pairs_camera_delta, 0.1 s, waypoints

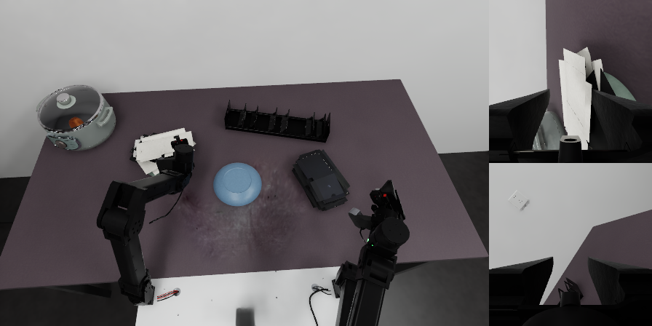R 422 73 782, 44 -75 50, 57 66 49, 44. L -241 -62 1078, -20 -51 84, 13 83 54, 52. Camera 986, -1 -51 -86

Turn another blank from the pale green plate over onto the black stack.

R: position x=+0 y=+0 z=+0 rotation rx=+0.2 ry=+0.3 rz=+0.4 grip=+1 | L: position x=+6 y=+9 z=+5 rotation rx=+6.6 ry=-1.3 rz=+1.2 grip=-35
